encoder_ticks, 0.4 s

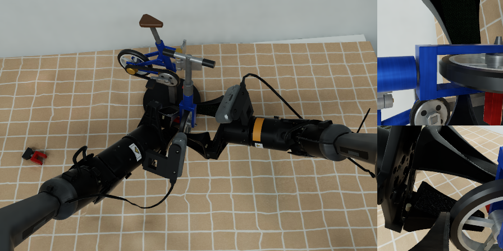R joints 17 110 -50 -63 -52 44, 372 -25 128, 42 86 -30, 86 -48 -19, 79. L joints -30 102 -49 24 -24 63, 380 10 127, 65 -62 -44, -42 19 -89, 44. Camera 12 26 776, 48 -6 -88, -13 -99 0
2236,3296,1479,1332,1455,2547,79,1703,3203,1493,2323,1776,2766,44

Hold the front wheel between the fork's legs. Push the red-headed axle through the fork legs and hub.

2240,3296,1479,1333,1457,2548,39,1725,3174,1516,2372,1775,2727,45
